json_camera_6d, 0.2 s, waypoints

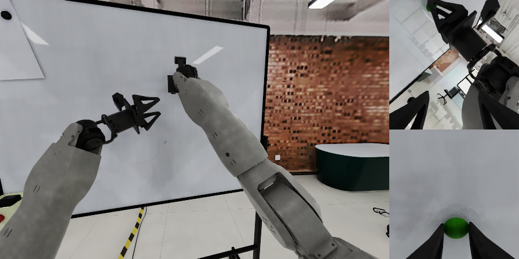R -76 -192 662, -25 -16 96, 97 -5 25, 30. L -128 -75 496, 75 -43 50, 16 -62 -77, 60. Base. Camera 1333, 0 -99 -16
{"right": {"position": [-0.076, -0.192, 0.662], "rotation": [-0.008, -0.986, -0.164, 0.968, -0.049, 0.246], "gripper": 0.030}, "left": {"position": [-0.128, -0.075, 0.496], "rotation": [-0.644, -0.656, 0.393, 0.162, -0.619, -0.769], "gripper": 0.060}, "base": [0.000, 0.000, 0.000]}

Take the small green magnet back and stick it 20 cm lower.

{"right": {"position": [-0.076, -0.182, 0.664], "rotation": [-0.011, -0.986, -0.166, 0.968, -0.052, 0.245], "gripper": 0.025}, "left": {"position": [-0.129, -0.076, 0.496], "rotation": [-0.646, -0.655, 0.393, 0.161, -0.619, -0.768], "gripper": 0.061}, "base": [0.000, 0.000, 0.000]}
